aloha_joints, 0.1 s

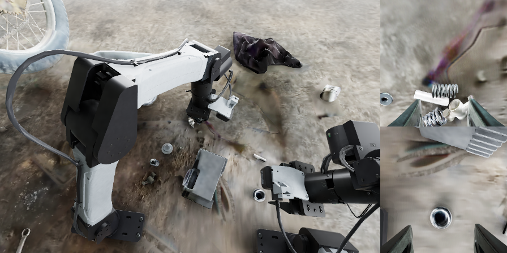R joints -2 56 39 -74 -30 -94, 123 -172 110, 0 50 -87, 100 3 2, 54. L joints -33 127 102 -65 0 69, 356 21 47, 0 0 -100, -98 21 0, 42. Camera 52 -2 562, 44 10 -89, 11 -99 -5
[-0.581, 2.209, 1.773, -1.132, -0.001, 1.202, 0.43, -0.028, 0.984, 0.676, -1.284, -0.525, -1.638, 0.55]

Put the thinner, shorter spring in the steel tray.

[-0.579, 2.215, 1.763, -1.116, -0.001, 1.218, 0.43, -0.028, 0.984, 0.676, -1.284, -0.525, -1.638, 0.55]
